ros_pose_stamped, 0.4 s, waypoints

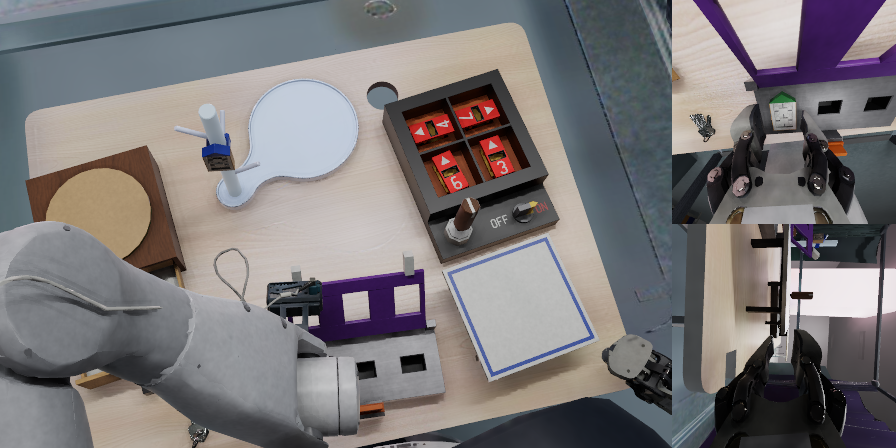R 202 -349 63, 73 68 -7, 5 5 100, 23. L 259 44 54, 23 -4 -97, -14 -99 0, 49. Camera 128 39 1029, 32 -7 -95, -21 -98 0
right_pose: {position: {x: 0.2018, y: -0.3490, z: 0.0631}, orientation: {x: 0.293, y: 0.670, z: 0.625, w: 0.273}}
right_gripper: {position: 0.0235}
left_pose: {position: {x: 0.2594, y: 0.0438, z: 0.0538}, orientation: {x: 0.991, y: -0.068, z: 0.118, w: 0.010}}
left_gripper: {position: 0.0490}

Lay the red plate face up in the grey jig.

right_pose: {position: {x: 0.2021, y: -0.3488, z: 0.0631}, orientation: {x: 0.295, y: 0.668, z: 0.626, w: 0.274}}
right_gripper: {position: 0.0242}
left_pose: {position: {x: 0.2872, y: 0.0788, z: 0.0938}, orientation: {x: 0.993, y: -0.015, z: 0.119, w: 0.003}}
left_gripper: {position: 0.0492}
